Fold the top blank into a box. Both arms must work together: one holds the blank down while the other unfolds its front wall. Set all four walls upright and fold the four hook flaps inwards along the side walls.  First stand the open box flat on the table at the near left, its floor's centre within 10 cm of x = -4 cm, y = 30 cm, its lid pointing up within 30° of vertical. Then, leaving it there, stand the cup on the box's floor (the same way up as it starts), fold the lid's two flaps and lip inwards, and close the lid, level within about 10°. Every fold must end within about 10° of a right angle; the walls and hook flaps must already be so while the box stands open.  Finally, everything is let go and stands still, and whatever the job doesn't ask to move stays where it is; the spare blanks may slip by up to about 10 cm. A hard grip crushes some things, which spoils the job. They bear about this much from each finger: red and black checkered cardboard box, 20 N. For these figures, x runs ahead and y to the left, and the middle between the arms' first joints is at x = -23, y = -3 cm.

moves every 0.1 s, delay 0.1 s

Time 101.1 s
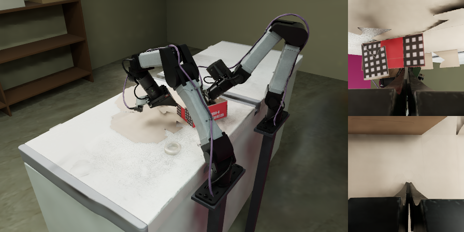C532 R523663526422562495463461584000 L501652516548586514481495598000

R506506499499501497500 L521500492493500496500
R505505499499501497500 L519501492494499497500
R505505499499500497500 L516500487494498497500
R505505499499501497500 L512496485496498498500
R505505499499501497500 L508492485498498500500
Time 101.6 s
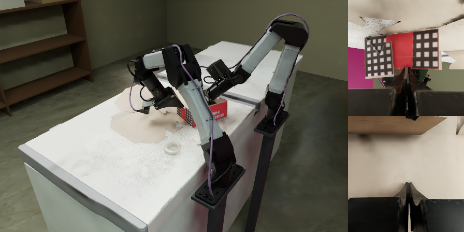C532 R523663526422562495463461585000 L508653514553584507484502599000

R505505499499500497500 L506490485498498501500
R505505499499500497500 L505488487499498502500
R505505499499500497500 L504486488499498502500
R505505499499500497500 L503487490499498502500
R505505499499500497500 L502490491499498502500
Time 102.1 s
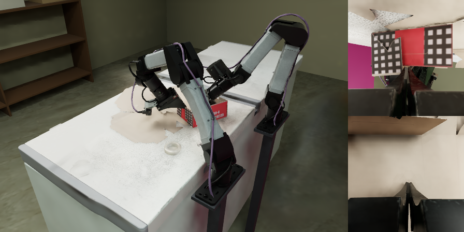C532 R523663526422562495463461585000 L510651511554584507484502599000

R505505499499501497500 L502492491498498502500
R505505499499501497500 L502494492498498502500
R506505499499500497500 L501493492498498502500
R505505499499500497500 L501493492498498502500
R505505499499500497500 L500493494
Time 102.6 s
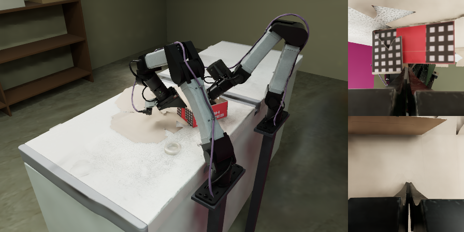C532 R523663526422562495463461585000 L510650510554584507483502599000

R505505499499501497500 L499496496
R505506499499501497500 L499500496
R506506499499500497500 L500503496
R505505499499500497500 L500502497
R505505499499500497500 L500501498
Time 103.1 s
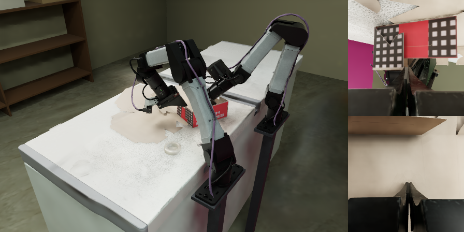C532 R523663526422562495463461585000 L510649509552585507482503598000

R505505499499501497500
R505505499499500497500
R506506499499500497500
R505505499499500497500 L501499498
R506506499499501497500 L501498497
R505506499499501497500 L501498497
R505505499499500497500 L501498498
R505505499499500497500 L490497496
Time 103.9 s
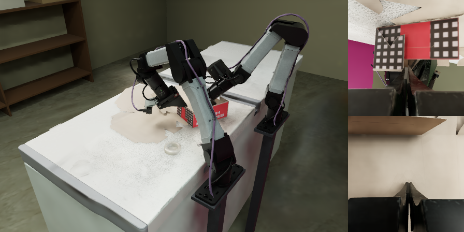C532 R523663526422562495463461585000 L510649509552585507482503598000

R506506499499500497500 L479497495
R505506499499500497500 L470497498506503502500
R505505499499500497500 L463499502511506504500
R505505499499501497500 L463507509519512507500
R505506499499501497500 L465512516526517509500
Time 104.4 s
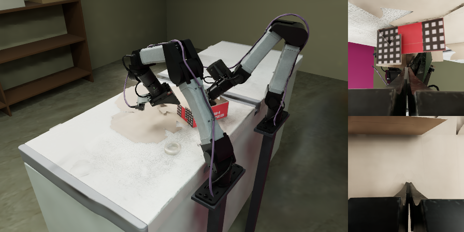C532 R523663526422562495463461585000 L500645508548587514483493598000

R505505499499500497500 L464516523532521512500
R505505499499500497500 L460516530538522514500
R505506499499500497500 L459515537542522515514
R506506499499500497500 L458514541544522515506
R505505499499500497500 L462515546543522515505
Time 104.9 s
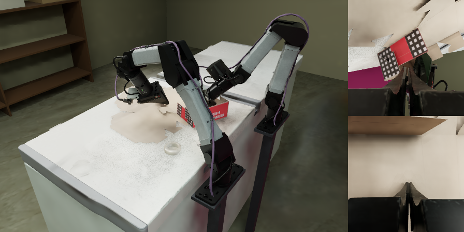C532 R523663526422562495463461585000 L490646512540585533506461592006

R505505499499500497500 L465516548542522515500
R505505499499501497500 L469515553541521515509
R506506499499501497500 L470512557541520515508
R505505499499500497500 L471511559541519515513
R505505499499500497500 L473511560541519515509
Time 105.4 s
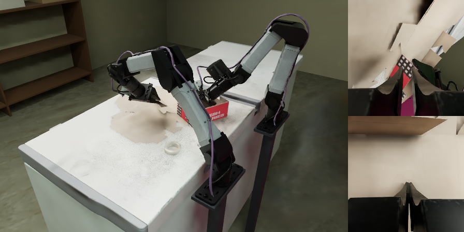C532 R523663526422562495463461585000 L480651525539573557532432566015

R505506499499500497500 L475511560541519515513
R505505499499500497500 L476510560541519515509
R505505499499500497500 L482507546532515512505
R505505499499500497500 L490503531523511508500
R506506499499501497500 L497500519516508505500
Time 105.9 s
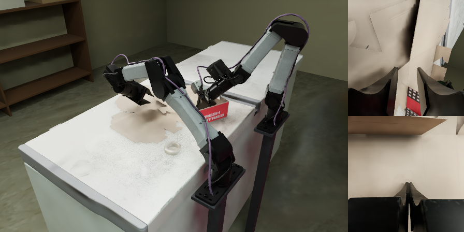C532 R523663526422562495463461585000 L471655541540555573550420533029

R505506499499501497500 L498500516513507504500
R505505499499500497500 L498502515511506504500
R505505499499500497500 L498502515510505503500
R505505499499500497500 L499505512508504503500
R505506499499500497500 L500505508506503502500
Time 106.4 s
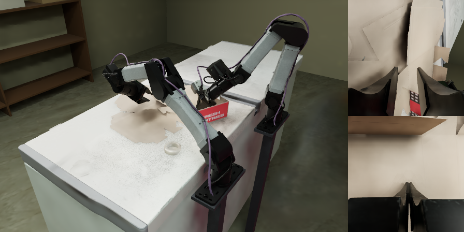C532 R523663526422562495463461585000 L471654544542550576553419524029

R505506499499500497500 L499503505504502501500
R506506499499500497500 L498500503
R505505499499500497500 L498500501
R505505499499501497500
R505506499499501497500
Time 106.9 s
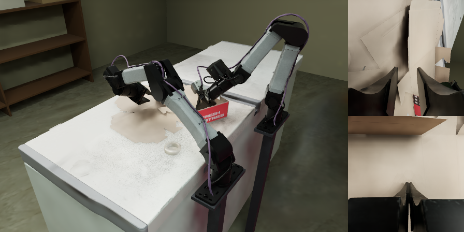C532 R523663526422562495463461585000 L471655545544547577554418519029

R506506499499500497500
R505505499499500497500 L505503505498499499500
R505505499499500497500 L511506511496498498500
R505506499499500497500 L517509516495498496500
R505506499499500497500 L521512520493498495500
R505505499499500497500 L520515520492497495500
R505505499499501497500 L516515519492495496500
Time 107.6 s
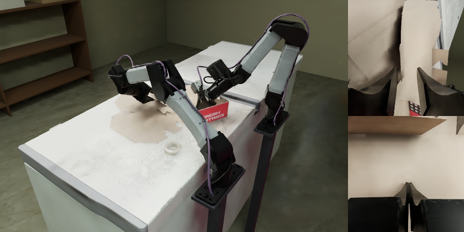C532 R523663526422562495463461585000 L477656550547546575552417519029

R505506499499501497500 L514514518492494496500
R505505499499500497500 L513514519492494497500
R505505499499500497500 L512514518492494497500
R505506499499500497500 L512513518493495497500
R506506499499500497500 L507509512494495498500
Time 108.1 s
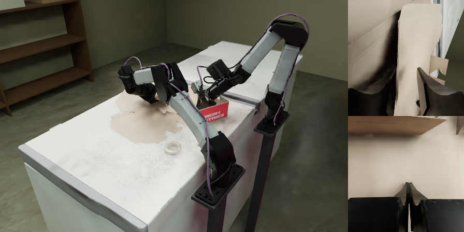C532 R523663526422562495464461585000 L485661557548549573548416525029

R505506498499500497500 L502505507496496499500
R505506498499500497500 L500496502499499503500
R506506498499500497500 L500489500502502508500
R505506498499500497500 L502480498505505512500
R505506498499500497500 L504471495508507516500
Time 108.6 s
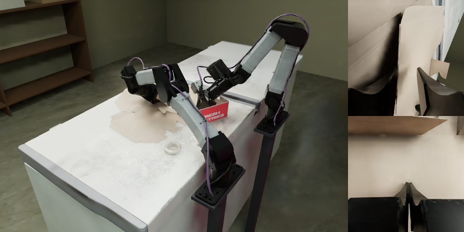C532 R523663526422562495464461585000 L486662559548549572548416525029

R506506498499500497500 L507460490511510520500
R505506498499500497500 L509450486513511522500
R505506498499500497500 L511441483517512523500
R506506498499500497500 L514440480519513523500
R505506498499500497500 L516445477520513523500
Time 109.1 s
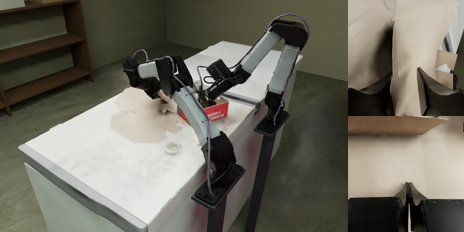C532 R523663526422562495464461585000 L489651554548549573568427504029

R505505498499500497500 L518449476521513523500
R506506498499500497500 L520454473522514522500
R506506498499500497500 L521455471523514522500
R505505498499500497500 L521459471524514522500
R505506498499500497500 L521462470523514521500
